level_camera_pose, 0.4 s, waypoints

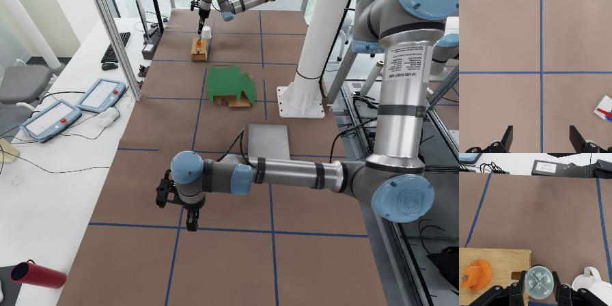R -226 902 1742, -34 94 0, 0 0 100, 45. L -117 780 301, -4 100 2, 6 -1 100, 88. Camera 1013, 0 82 58, 100 1 0
R443726685466594500500500600045 L471695325496600502506499600088

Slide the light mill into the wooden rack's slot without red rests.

R444726680466594500500500600005
